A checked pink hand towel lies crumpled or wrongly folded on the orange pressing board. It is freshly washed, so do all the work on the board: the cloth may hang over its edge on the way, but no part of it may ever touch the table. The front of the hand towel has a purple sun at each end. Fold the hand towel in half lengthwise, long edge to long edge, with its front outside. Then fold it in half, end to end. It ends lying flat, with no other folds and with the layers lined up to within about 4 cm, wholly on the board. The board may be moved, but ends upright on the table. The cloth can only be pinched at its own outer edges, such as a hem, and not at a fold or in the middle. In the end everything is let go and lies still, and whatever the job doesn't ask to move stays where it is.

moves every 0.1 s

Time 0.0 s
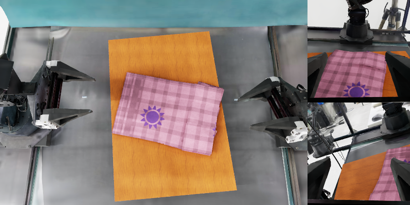C574 R548628280401504487490539592070 L464624291600502500500495400069

R489505509502504494500
R477511518503507489500
R478506519503507491500
R476504521504508491495
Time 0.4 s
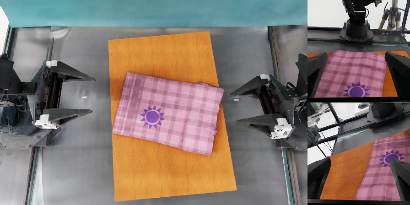C574 R542633285402517494500537593069 L464624291600502500500495400069

R472504523505508489495
R474504521504507490500
R474504522503506490500
R472504524503506489500
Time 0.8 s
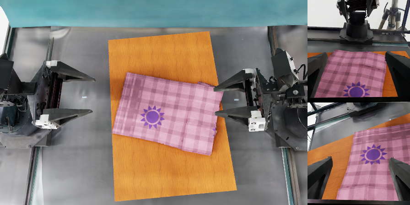C574 R533638291406533502513531594065 L464624291600502500500495400069

R472503524503506490500
R471504525503505490493
R470504525503505490493
R470504525503504489500
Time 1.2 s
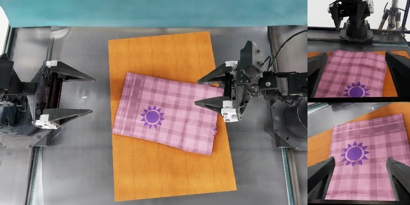C574 R523644299412548508523525594059 L464624291600502500500495400069

R470505526503503489494
R469505526503503489494
R468505527502504489500
R479499519502502494500
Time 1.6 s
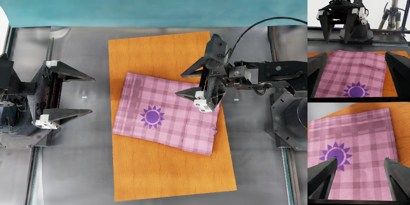C574 R514650306422561512529518594054 L464624291600502500500495400069

R479499519502501494495
R474501521502501492495
R470504524502501490500
R470506525502500489494
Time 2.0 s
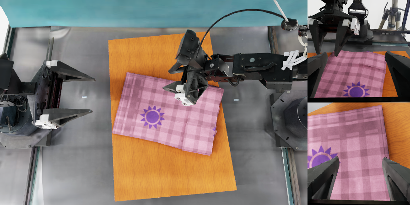C574 R505656312432572513531512594048 L464624291600502500500495400069

R470507526502498488494
R473503522502498490500
R477502519501498490500
R480500516501497491500
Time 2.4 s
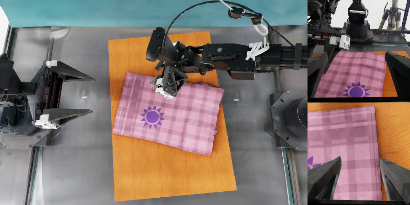C574 R496663317445583511529506596044 L464624291600502500500495400069

R483498514501497493500
R485494513501498495500
R488492511501497496500
R491491509500497497500
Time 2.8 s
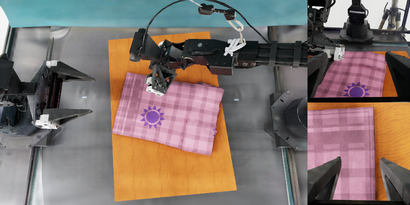C574 R492668320455589509525503597044 L464624291600502500500495400069

R493488508500497498500
R493488507500498499500
R493487507500498499500
R493487507500498499500
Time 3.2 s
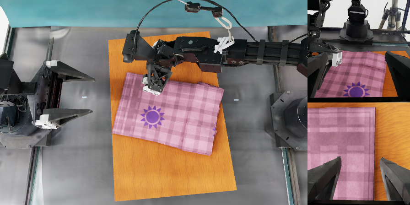C574 R491671320460592506521503598044 L464624291600502500500495400069

R494486507500498500500
R496483507
R497482507501501503500
R497481505502501504500
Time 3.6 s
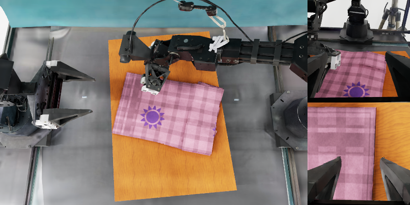C574 R490672321463593505519503598044 L464624291600502500500495400069

R497481505502501504500
R497480504501500504500
R497480504501500504500
R498481504501501504500
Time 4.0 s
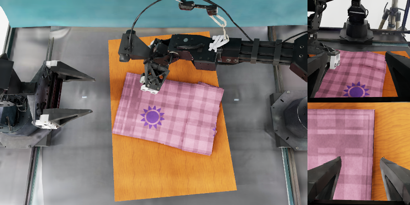C574 R489671321462593505520502598044 L464624291600502500500495400069

R499484503501501503500
R499487503
R499492502
R500496501
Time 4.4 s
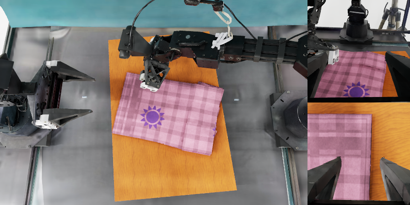C574 R489668322460592506520502598044 L464624291600502500500495400069

hold
hold
hold
hold
R492510503
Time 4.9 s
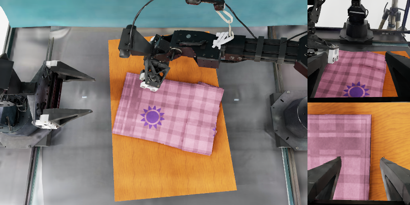C574 R489667322460591506520502598044 L464624291600502500500495400069

R485517507
R483523508
R486527507
R488525505
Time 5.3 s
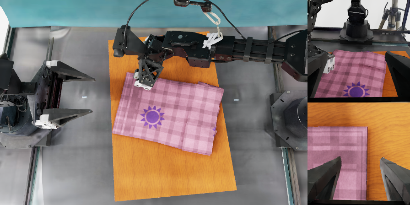C574 R484671324459591507521502598044 L464624291600502500500495400069

R491523504
R492521503
R495515502
R497516500
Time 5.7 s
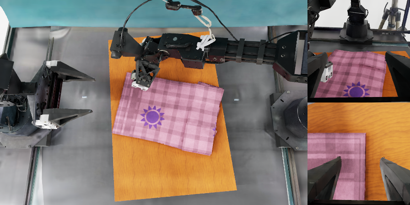C574 R482675325459591507521502598044 L464624291600502500500495400069

R498516500
R498518500
R499520500
R500520500
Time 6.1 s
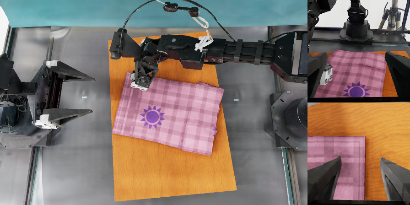C574 R481676326458591507521502598044 L464624291600502500500495400069

R501518500
R502517499
R503515499
R503515499
R503514499
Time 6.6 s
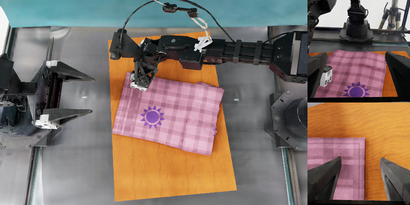C574 R481677326458591507521502598044 L464624291600502500500495400069

R503515498
R502511499
R501506500
R501504500
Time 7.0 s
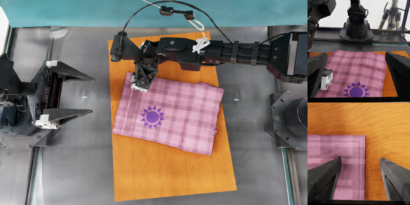C574 R481680326460591506521502598044 L464624291600502500500495400069

hold
R501502499
R501503499
hold
R501502499
hold
hold
R501502499
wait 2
R500504499
R501507499
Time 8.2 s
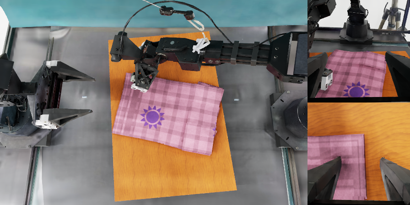C574 R481680326459591506521502598044 L464624291600502500500495400069

R501506499
R501506499
R501506499
R502506499
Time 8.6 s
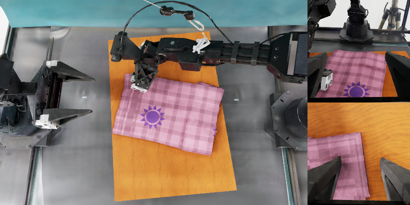C574 R481680326459591506521503598044 L464624291600502500500495400069

R502506499
R501506499
R501506499
R502506499
R502506499
R502506499
R502506499
R501506499
R501506499
R501500499500500499491
R500493500500500499491
R501493502500500499493
R500492504
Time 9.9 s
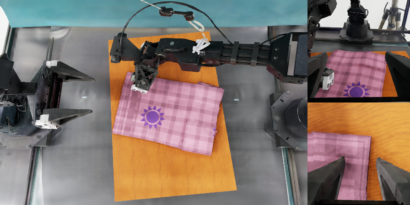C574 R481680324460592506520503598035 L464624291600502500500495400069

R499493503500501500466
R498493505500501501467
R498493504501501501481
R497494500501500501490
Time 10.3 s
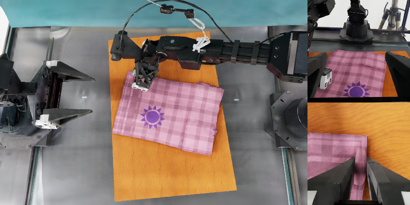C574 R482680326461592506521502598011 L464624291600502500500495400069

R496493499500500502490
R496493499500500502490
R497494500
R498495500
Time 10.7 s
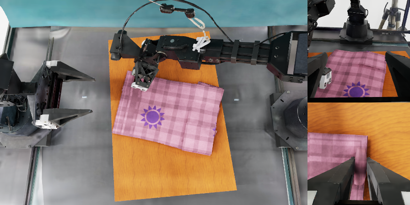C574 R482679326461592506521502598011 L464624291600502500500495400069

R498496499
R499496500
R498496499
R499498499
R499498500
R499497500
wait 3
R501484498500499501491
R503469495500498503491
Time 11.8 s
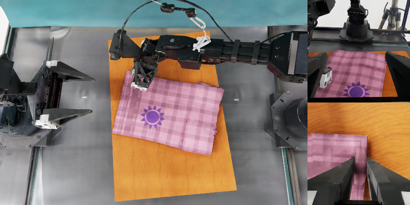C574 R481678326460592506521503598011 L464625291600502500500495400069

R504459494500498504491
R506456492501496506491
R508458490501495507491
R509462488501495507491
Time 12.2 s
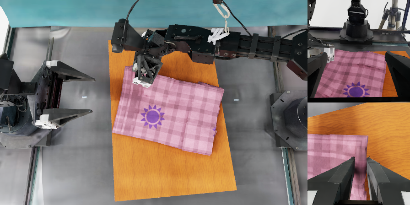C574 R482661323452588505516503599011 L464625291600502500500495400069

R511466486500494509491 L502497502504499505500
R513468483500492510491 L503495504507499509500
R514470484500493510491 L504490505508499510500
R514470483500493510491 L506489510508498511500
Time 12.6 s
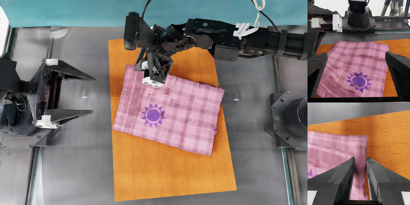C574 R485648318441581500506504600011 L465624291599513500500502400069

R514471482500492511491 L508489515508497511500
R514473482500492511491 L509491516508497511500
R514473481500493511491 L511493518506498512500
R514472481500493511491 L513493519505499513500
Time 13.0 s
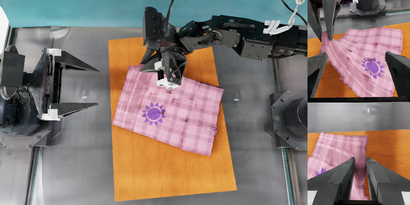C574 R489635311429570495495503600011 L467623295596529504500514401069

R513475482499493510491 L513493519503499513500
R513475482499492510491 L514493520501500513500
R513474481499492511491 L516494522502502514500
R513476483499493510491 L515495523502501513500
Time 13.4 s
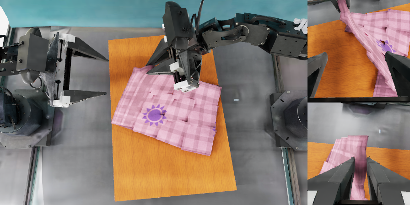C574 R494622304420559487484500599011 L472623302589546503495517402069

R513475483498493510491 L516495523500503512500
R513476483498492510491 L518495523500506511500
R512478483498493509491 L517496523499506511500
R511478484498493509491 L517496522498507509500
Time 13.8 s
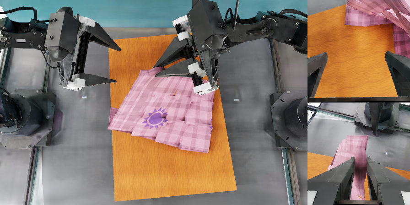C574 R498610298414546479474496597011 L478624309580560497485515402069

R511477483499492510491 L517496521497510508500
R511478483499492509491 L516496521497510507500
R511478484498492509491 L515496519496511505500
R510477483498492509491 L516497516496513504500
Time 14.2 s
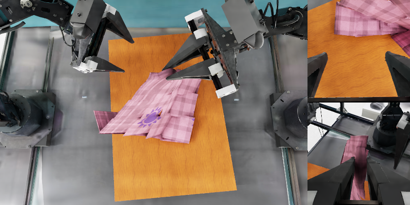C574 R502597291410532470465490593011 L484626316572568484469510405069

R509480484498492509491 L514496515495512503500
R509479484498492509491 L513495514495512501500
R509478484498492509491 L512495513495513499500
R509478484498492508491 L511495511495513498500
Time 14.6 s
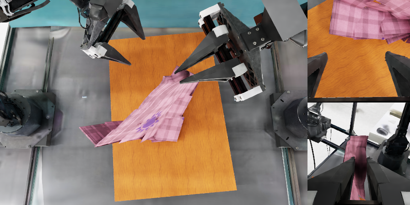C574 R507586285410520461458484589011 L489629320565569468454502411069

R509476483498491509491 L510494509495513498500
R508473483498491510491 L509494508495514497500
R507473484498491510491 L508494507495513496500
R507472483498491510491 L507494506494513495500
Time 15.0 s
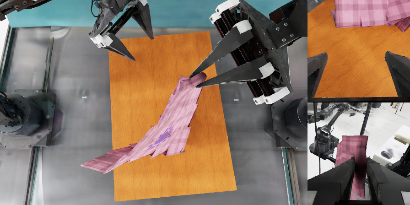C574 R511576280412509454453479586011 L493631322559567455441497419069

R508471481499491511491 L506493505494513494500
R507473482499491510491 L506493504495513494500
R507472482499490510491 L505492503495513493500
R507472482498490510491 L504492501495514493500
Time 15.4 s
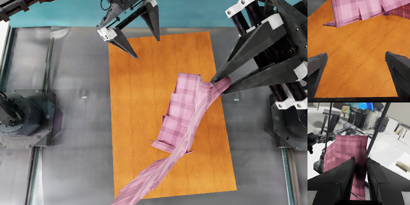C574 R516562272418494444448469579011 L496633323552560439427494432069

R506473483498491509491 L503492501495513493500
R504478485498492508491 L502491500495511493500
R501483487499492506491 L501490500496509493500
R499487490498494505491 L500488501497507493500
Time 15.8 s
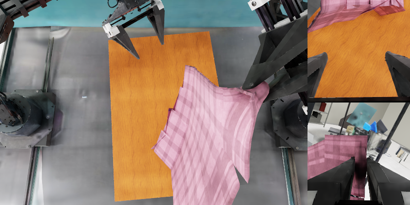C574 R521551266424484437446461575011 L498635322545554429418494443069

R496493493498495503491 L500488501498506493500
R493497496498496501491 L499488501498505494500
R491500497498496500491 L498488501498504495500
R490502498498496499491 L498487501499503495500
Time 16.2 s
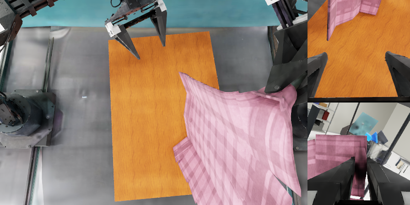C574 R524546264428480434446458573011 L498636322542551425415494448069

R489504499498497498491 L499487501499502495500
R487508500498498498491 L499488500497506493500
R487509502498498497491 L500490498495510492500
R486511502498499496491 L499491497494511492500
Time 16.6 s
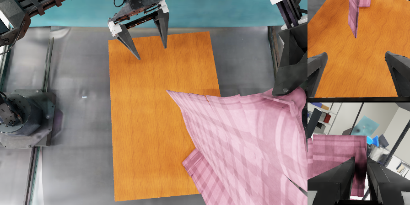C574 R524544263429479433445457572011 L499637321538546420411495455069

R486511503498499496491 L498489498497508493500
R486511503498499496491 L498486499499504494500
R490508502498499497491 L498485499500501495500
R494504501 L498484499500501496500
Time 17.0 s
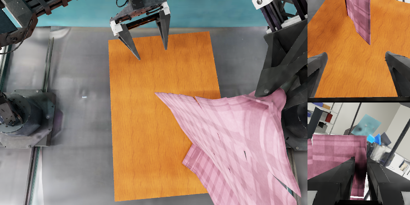C574 R521547263429480433444459572011 L499638321535544417409496459069

R497503501 L498485499500501496500
R499501501 L498486499500500496500
R499501501 L498488499500500497500
L498489500
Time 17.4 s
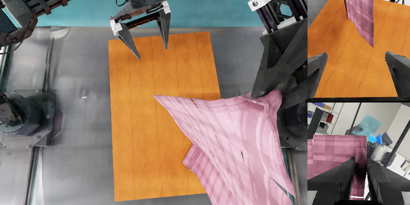C574 R521547263429480432443460572011 L499636321535542417408498460069

L498492500
L498494500
L499496501
L499499501
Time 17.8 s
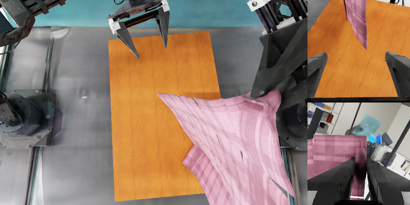C574 R521547263429480432443460572011 L499634321536542417408499460069

hold
hold
hold
hold
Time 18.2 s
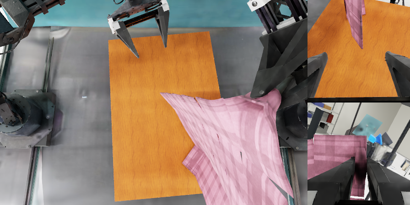C574 R521547263429480432443460572011 L499634321536542417408499460069

hold
hold
hold
hold
hold
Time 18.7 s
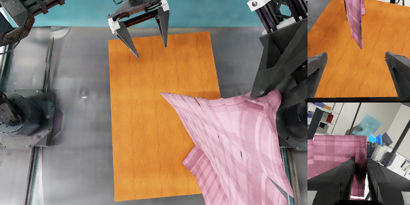C574 R521547263429480432443460572011 L499634321536542417408500460069

hold
hold
hold
hold
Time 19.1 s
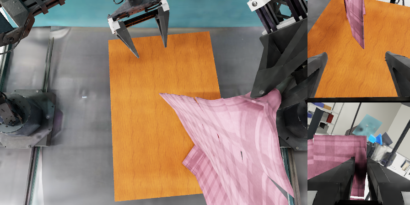C574 R521547263429480432443460572011 L499634321536542417408500460069

hold
hold
hold
hold
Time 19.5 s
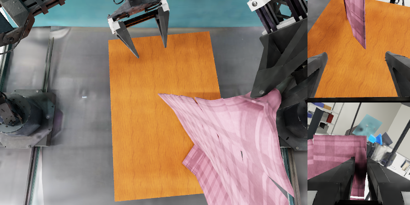C574 R521547263429480432443460572011 L499634321536542417408499460069

hold
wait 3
L503509489500494498500
L505519478500489496500
L506520475500489496500
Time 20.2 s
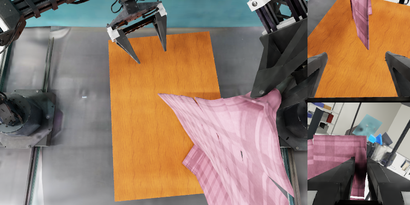C574 R521547263429480432443460572011 L499638318545541421412502452069

L507522471499489497500
L507524467498487496500
L507522471498489496500
L507521471498489497500
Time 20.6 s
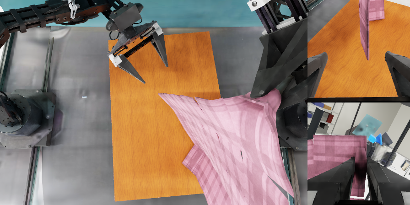C574 R521547263429480432443460572011 L501645309558538428421507439069

L507521473499489497500
L507520475499490498500
L505514481498494499500
L505512484498496499500
